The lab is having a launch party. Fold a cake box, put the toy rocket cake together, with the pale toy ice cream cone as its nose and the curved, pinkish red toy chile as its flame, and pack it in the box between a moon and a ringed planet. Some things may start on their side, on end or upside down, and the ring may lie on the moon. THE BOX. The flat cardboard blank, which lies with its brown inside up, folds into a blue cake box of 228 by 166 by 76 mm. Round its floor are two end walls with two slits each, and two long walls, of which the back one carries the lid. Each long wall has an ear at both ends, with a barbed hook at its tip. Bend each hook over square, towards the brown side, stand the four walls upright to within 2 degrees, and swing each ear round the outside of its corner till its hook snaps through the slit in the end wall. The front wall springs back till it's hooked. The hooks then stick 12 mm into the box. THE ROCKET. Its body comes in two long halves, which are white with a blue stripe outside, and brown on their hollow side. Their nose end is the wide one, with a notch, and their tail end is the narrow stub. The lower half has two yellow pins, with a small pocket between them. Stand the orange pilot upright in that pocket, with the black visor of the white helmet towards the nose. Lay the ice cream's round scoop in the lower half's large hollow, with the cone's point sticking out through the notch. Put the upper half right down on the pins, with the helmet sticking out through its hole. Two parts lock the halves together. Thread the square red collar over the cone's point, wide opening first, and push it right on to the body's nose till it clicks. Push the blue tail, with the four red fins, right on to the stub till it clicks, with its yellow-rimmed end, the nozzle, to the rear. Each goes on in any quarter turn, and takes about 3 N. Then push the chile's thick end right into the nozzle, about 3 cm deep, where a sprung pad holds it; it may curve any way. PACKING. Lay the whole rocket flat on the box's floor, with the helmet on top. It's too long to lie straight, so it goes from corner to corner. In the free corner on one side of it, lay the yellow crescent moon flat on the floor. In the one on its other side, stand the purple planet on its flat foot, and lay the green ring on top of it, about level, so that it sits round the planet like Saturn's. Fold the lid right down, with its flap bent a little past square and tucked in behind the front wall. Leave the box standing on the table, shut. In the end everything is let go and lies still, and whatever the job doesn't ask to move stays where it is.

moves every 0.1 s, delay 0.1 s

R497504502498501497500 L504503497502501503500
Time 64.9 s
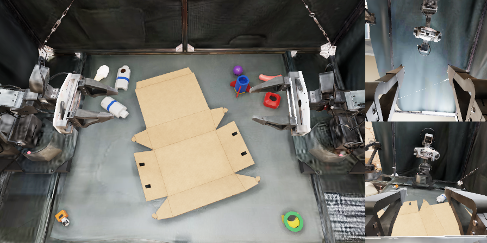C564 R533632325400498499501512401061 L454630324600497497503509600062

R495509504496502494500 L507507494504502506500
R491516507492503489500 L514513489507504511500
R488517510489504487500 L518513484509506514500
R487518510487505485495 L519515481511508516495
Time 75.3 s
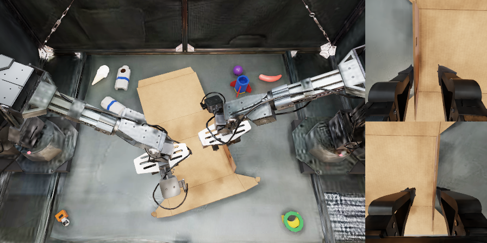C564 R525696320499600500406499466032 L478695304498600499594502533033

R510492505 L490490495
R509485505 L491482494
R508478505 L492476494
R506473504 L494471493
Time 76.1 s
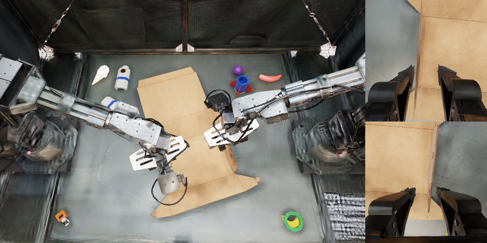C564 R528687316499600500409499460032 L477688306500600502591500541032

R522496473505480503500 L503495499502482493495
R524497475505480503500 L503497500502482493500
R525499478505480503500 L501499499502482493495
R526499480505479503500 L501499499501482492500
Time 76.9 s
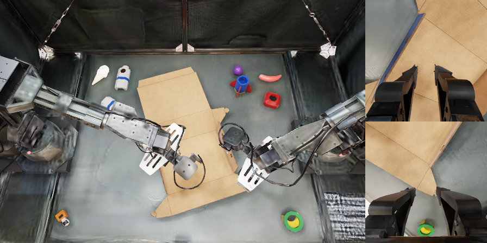C564 R542684294485599504442495418032 L483688312517598511556481581021

R511506495507481505500 L501498494498484491494
R499509500509481505500 L501498494498484491500
R489512504510482506500 L501497493497484491500
R486514505511482505500 L501498492497484490500
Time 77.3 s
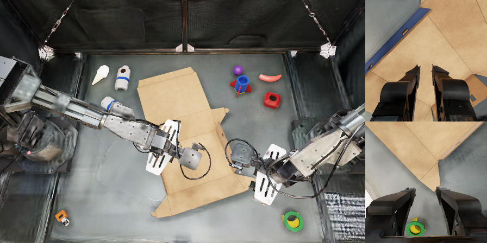C564 R543685290477597506461496408032 L486688313524596514536478591016

R486515505511481505500 L502497492496484490495
R485515504511481505500 L503497491496485490495
R486515502511482504500 L503496491495485490500
R487514501511482504500 L501497491495486490500
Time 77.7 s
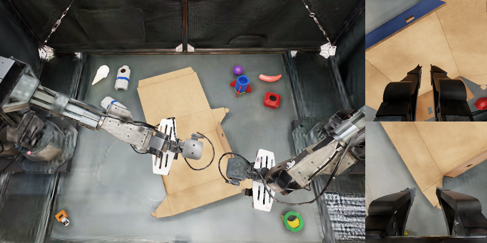C564 R537688289468594509483504401032 L489688314532593517511479597011

R487513499511481504500 L501497490494486490500
R487513498510481504500 L502496488493486490500
R488513497510481504500 L502496488492486489495
R488512496510481504500 L501496488492487490495
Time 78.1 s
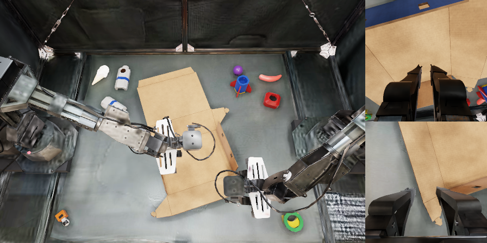C564 R532692286460591510506514401032 L492688314541590518487486598009

R491513495509482503500 L501498487492489490493
R492513496509483503500 L501501487492489491500
R495509499507488502500 L499511487494494494500
R498506503505492501500 L496521488497498497500
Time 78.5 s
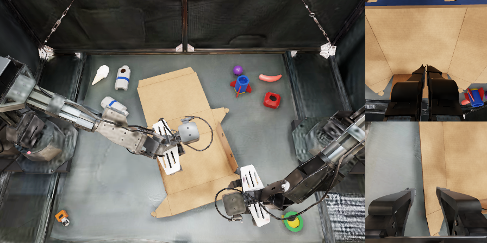C564 R528695282453588508526522406032 L494688314549585518469498595000

R500505507504497499500 L495532489
R501504508503499499500 L494539490
R501504509 L493538490501502502500
R501503509 L492535490501502503500
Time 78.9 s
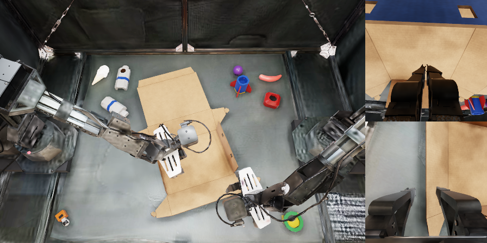C564 R527695281452588507531524408032 L495697313551584517466502594000

R501503510 L491527491501503503500
R501503509 L490521490501502502500
R500502507 L490518491
R500501504 L490514491500502502500
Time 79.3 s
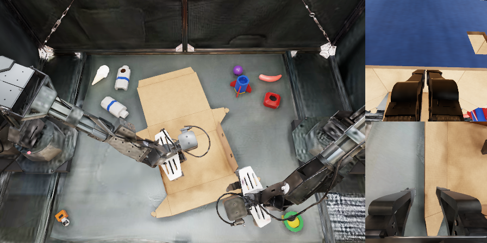C564 R528696282453588508532525409032 L495705313551584517466501594000

R500501502 L490512491500502503500
L490513492500501503500
L489511493500500503500
L489511494500500503500
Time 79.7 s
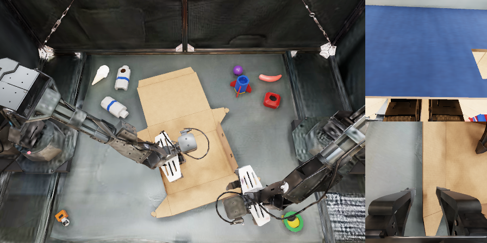C564 R528696283453588509531526409032 L494707313550585517466501594000

L489513493500500503500
L488514493500500504500
L487516494500500504500
L486517494500500504500
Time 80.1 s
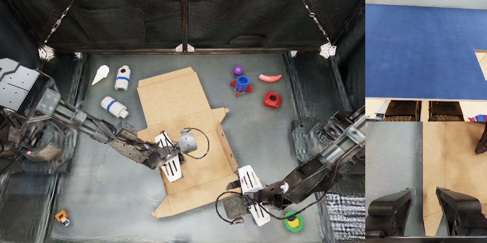C564 R528696283453588509531526409032 L495708313551585517466502594000

L487516494501500504500
L486516494501500505500
L486516493501501505500
L486516494501501505500
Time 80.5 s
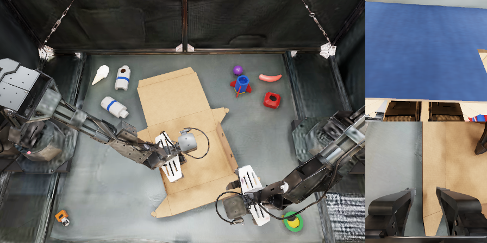C564 R528696283453588509531526409032 L495708313551584517465503594000

L486516494501501505500
L486515494501501505500
L485516494501501505500
L486516494501501505500
L486516494501501505500
L486516495501500505500
L485516494501501505500
L486515494501500505500
R498504501 L486516494501501505500
R495508501 L486516494501500505500
R491514501 L485516494501501505500
R488519501 L486516494501501505500
R488517501 L485516494501501505500
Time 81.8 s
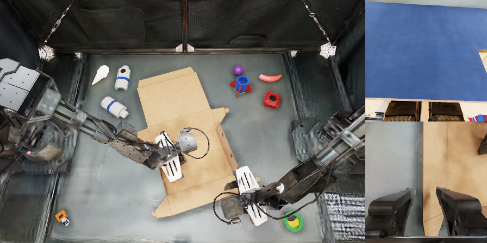C564 R526700283454588509532526409032 L495708313551584517465503594000

R488513500 L486516494501501505500
R491507499 L486516494501501505500
R493503499 L486516495501500505500
R494498502 L486516494501501505500
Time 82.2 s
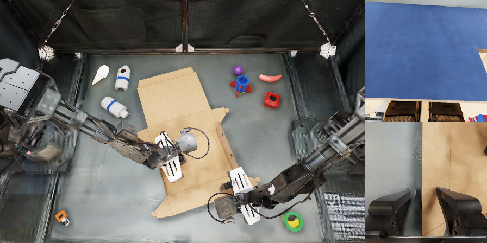C564 R524705284454588509532526409032 L495708313551584517465503594000

R493495505 L486515494501501505500
R493489509498501501500 L486516494501501505500
R493484511496501501500 L486516494501500505500
R493480511495501500500 L485516494501501505500
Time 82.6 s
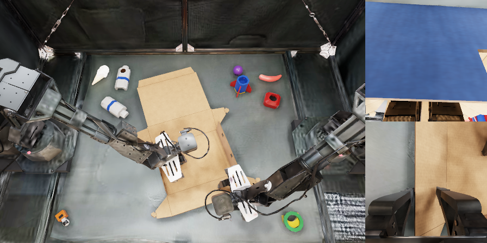C564 R523705286455589509532525409032 L495708313551584517465503594000

R493480514494501500500 L486516494501500505500
R493482516494502500500 L486516494501501505500
R493483519493503500500 L486516494501501505500
R495486516494502499500 L486515495501500505500
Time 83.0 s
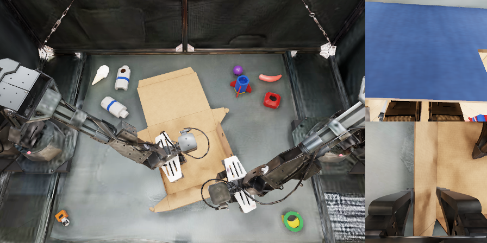C564 R521700290456590503533520408032 L495708313551584517465503594000

R495489514494502500500 L486516494501500505500
R497492511495502500500 L486516494501501505500
R497493509496502500500 L486516494501501505500
R498493507497501500500 L486516495501500505500
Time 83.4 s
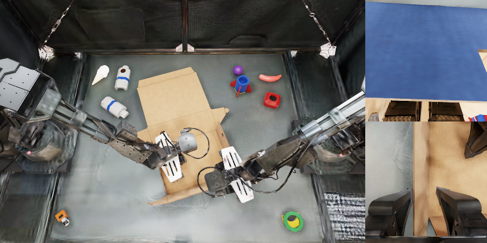C564 R519698294458591498533514406032 L495708313551584517465503594000

R497494507497501501500 L486515494501500505500
R496494508497501501500 L486516494501501505500
R496493506497501501500 L486516493501501505500
R498494505498501501500 L486516494501500505500
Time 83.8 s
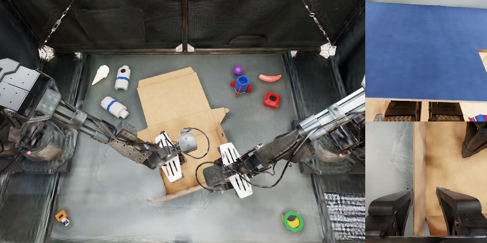C564 R519697296459591496533511406032 L495708313551584517465503594000

R498494503 L486516494501500505500
R499495502 L485516495501500505500
R498495502 L485516494501501505500
R499496502 L486516493501501505500
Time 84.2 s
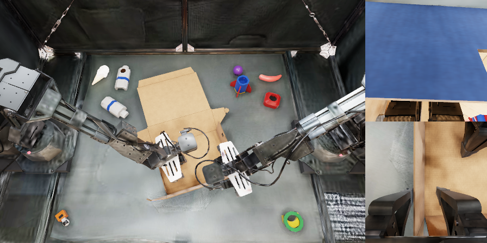C564 R519697297459591496533510406032 L495708313551584517465503594000

R499496501 L486516494501501505500
R499498500 L486516494501501505500
L486516494501501505500
L486515494501500505500
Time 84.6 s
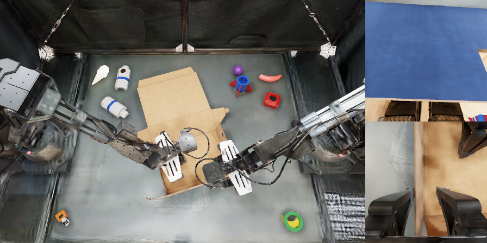C564 R518696297458591496532510406032 L495708313551584517465503594000

L486516494501501505500
L486515494501501505500
L485516494501500505500
L486515494501500505500
R501500498 L486515494501501505500
R502500496 L486516493501501505500
R503500492 L486516494501501505500
R504500489 L486515494501500505500
R505496489 L487513495501500505500
R503491490 L488510495501500504500
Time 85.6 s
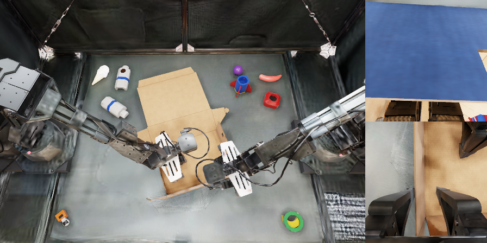C564 R519696296458590496531510406032 L495708313551584517465503594000

R502483493 L490504496501501503500
R499475494 L493497497500500502500
R502475489499496500495 L494491497
R504478484498494500495 L497484498500500500500
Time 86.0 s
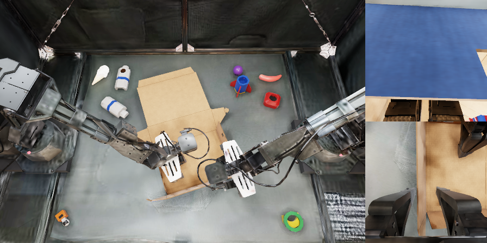C564 R520691295458591496532511406031 L494708313550585516466502594000

R510486473497489499484 L493471495
R514492465497484498487 L489460492
R512496470497487499493 L487468492
R510497474497489499491 L482470490
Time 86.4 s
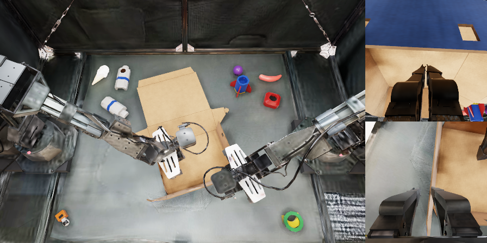C564 R523687288461591489544508411015 L493699314551585517464503593000

R509497476497489499492 L477469487
R510499478497490499500 L478471486
R496499496497496499496 L481479500500500503514
R484501514497502499500 L482485514501498506507
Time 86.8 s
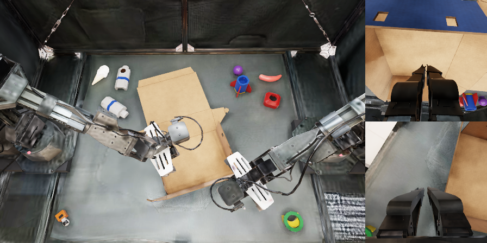C564 R526686282464591482555505416001 L489689313551585517464503593002

R484501517498504499500 L486491514501498505500
R482502520498506499500 L490497522500496505500
R481503523498506499500 L491501527500497507500
R477503530498508500500 L491502534499496508505
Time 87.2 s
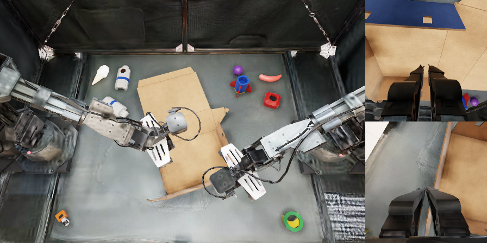C564 R521686289463591481551503414000 L485687320544588519462499593005

R477503534498509500500 L493500536498496507509
R479503534498509500500 L492500535497496507508
R480503534498509500500 L491501534497496507500
R482505532498508500500 L489502534496497507506
